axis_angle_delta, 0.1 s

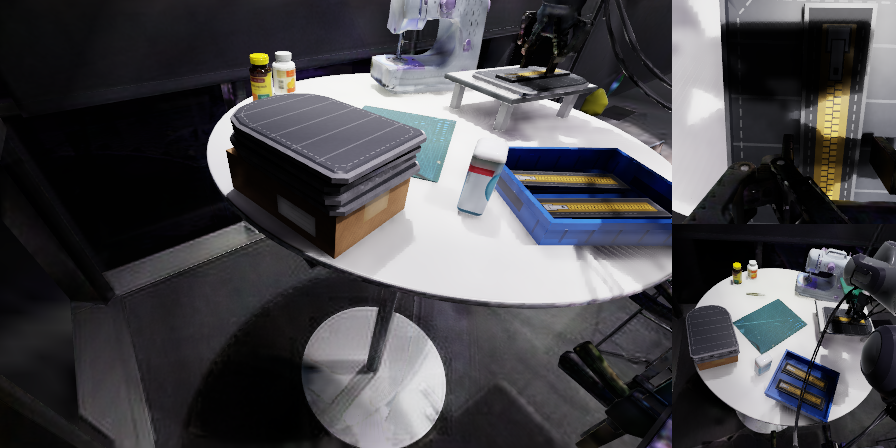R 689 -270 110, 0 0 -100, 99 -11 0, 58. Camera 289 508 273, 64 -44 -63, -54 -84 4

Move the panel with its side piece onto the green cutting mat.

position: -1.2 0.2 3.0; rotation: 0.75 -0.25 -0.62 7.9; gripper: 5.8
